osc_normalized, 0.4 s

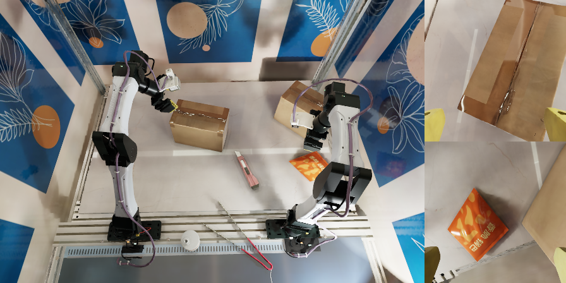R 305 -369 210, 17 5 -98, 94 -31 15, 91. L 455 144 256, 17 -66 -73, -99 -13 -11, 77. Camera -169 -5 998, 50 0 -87, -1 -100 -1

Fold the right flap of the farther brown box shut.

[0.001, -0.002, -0.002, -0.002, 0.002, 0.001, -0.97, 0.000, 0.000, 0.000, 0.000, 0.000, 0.000, -0.68]
